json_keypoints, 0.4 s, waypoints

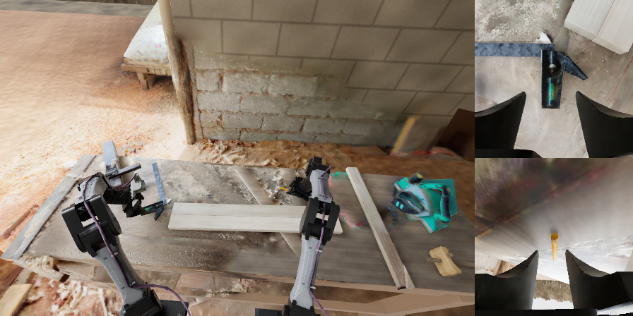R 546 -289 14, 18 16 -97, -91 40 -10, 40. L 377 396 61, 36 -65 -67, -87 -49 0, 74. Camera -48 -34 894, 67 3 -75, 7 -100 3
{"right": {"points": [525.2, -307.8, 130.3, 573.6, -300.7, 16.6, 518.8, -276.5, 10.7]}, "left": {"points": [333.7, 473.8, 141.6, 336.1, 373.1, 61.1, 418.2, 419.3, 60.9]}}

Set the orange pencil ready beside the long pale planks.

{"right": {"points": [525.3, -308.6, 125.3, 573.8, -300.6, 11.8, 519.1, -276.4, 6.1]}, "left": {"points": [335.4, 472.2, 140.4, 339.6, 369.5, 62.7, 421.5, 415.4, 63.2]}}
